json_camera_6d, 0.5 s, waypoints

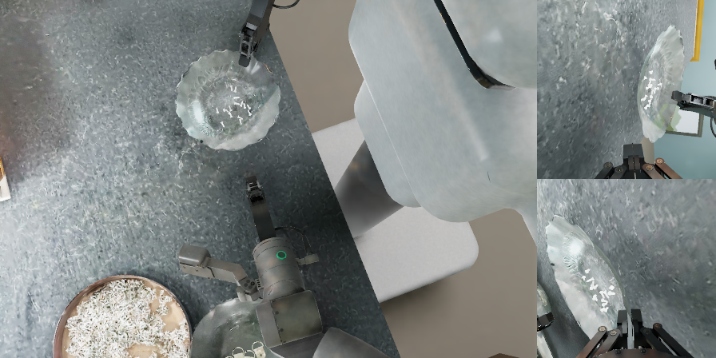R -41 -206 965, -31 81 50, 28 -43 86, 4. L -28 4 897, -23 -71 67, -13 -66 -74, 0. Camera 942, 0 -21 -98
{"right": {"position": [-0.041, -0.206, 0.965], "rotation": [-0.910, -0.404, 0.090, 0.276, -0.430, 0.859], "gripper": 0.004}, "left": {"position": [-0.028, 0.004, 0.897], "rotation": [-0.965, 0.255, -0.056, -0.131, -0.658, -0.741], "gripper": 0.000}}

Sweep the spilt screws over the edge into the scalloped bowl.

{"right": {"position": [-0.047, -0.201, 0.981], "rotation": [-0.910, -0.405, 0.085, 0.272, -0.430, 0.861], "gripper": 0.000}, "left": {"position": [-0.028, 0.004, 0.898], "rotation": [-0.965, 0.256, -0.056, -0.132, -0.658, -0.742], "gripper": 0.000}}
